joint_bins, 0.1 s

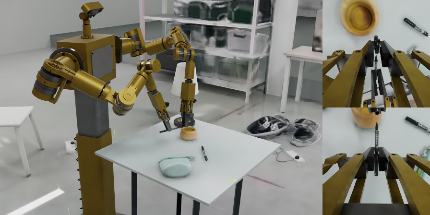R joints -29 91 42 -84 36 106 23, 413 -6 101, 28 24 -93, 73 -68 5, 7. L joints -21 84 38 -66 -133 58 -104, 483 70 105, 1 -27 -96, 72 -67 19, 12. Camera 984 -1677 862, -32 88 -34, 94 34 0

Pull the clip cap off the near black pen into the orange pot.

124 127 132 123 125 130 126 0 128 129 128 130 128 130 128 0
